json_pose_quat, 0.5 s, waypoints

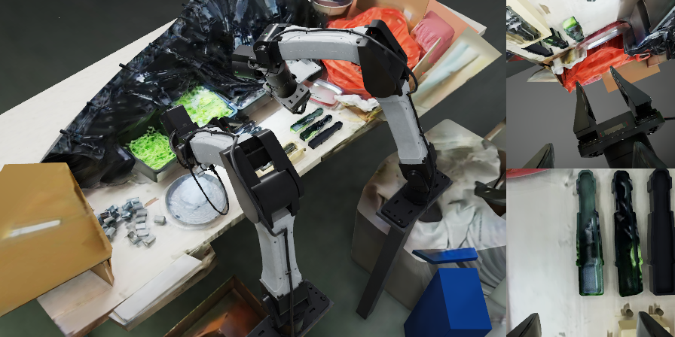R 358 -170 103, -4 -42 -91, -100 6 2, 50. L 352 13 140, 5 -91 -40, 92 -11 38, 43. Camera -243 588 1083, 43 -44 -79, -70 -71 1
{"right": {"position": [0.358, -0.170, 0.103], "rotation": [0.162, 0.673, -0.708, 0.141], "gripper": 0.050}, "left": {"position": [0.352, 0.013, 0.140], "rotation": [0.468, 0.689, 0.475, -0.284], "gripper": 0.043}}

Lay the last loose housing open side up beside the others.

{"done": true}
